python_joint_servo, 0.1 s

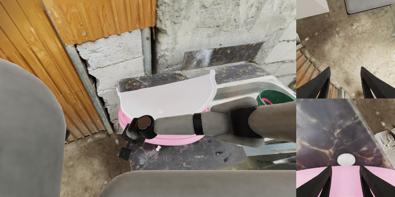R joints -38 3 -86 -79 -58 16 -72, 403 112 26, 19 -8 -98, 40 92 0, 40. L joints -54 96 -79 -105 -7 -17 -48, 300 392 174, -4 -17 -99, -97 22 0, 44. Torso joints 706. Base. Camera 65 60 663, 69 0 -72, 0 -100 -1
right.servo_j([-0.666, 0.047, -1.504, -1.373, -1.020, 0.283, -1.249])
right.gripper.move(0.040)
left.servo_j([-0.939, 1.676, -1.387, -1.838, -0.122, -0.292, -0.834])
left.gripper.move(0.044)
torso.move(0.706)
base.move(0.000, 0.000, 0.000)

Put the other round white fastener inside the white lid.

right.servo_j([-0.663, 0.044, -1.504, -1.371, -1.020, 0.278, -1.249])
right.gripper.move(0.042)
left.gripper.move(0.045)
